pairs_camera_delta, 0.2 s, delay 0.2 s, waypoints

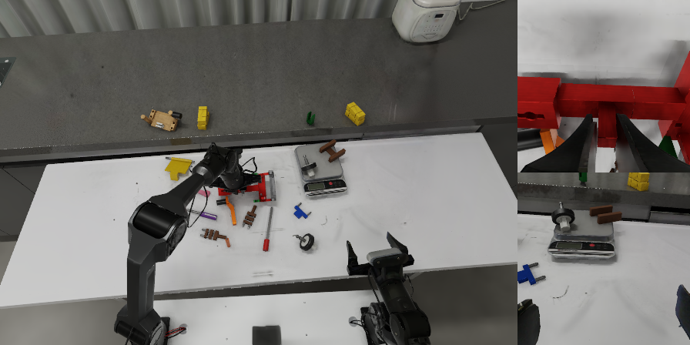R 290 182 832, -11 -61 78, 98 -18 0, 99. L -61 58 1009, 16 43 89, 99 -10 -13, 12. Camera 933, -2 -53 -85

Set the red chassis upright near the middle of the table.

R: position x=+0 y=+0 z=+0 | L: position x=+4 y=-7 z=+11 rotation rx=+0.5 ry=-3.4 rz=+1.2 grip=-2
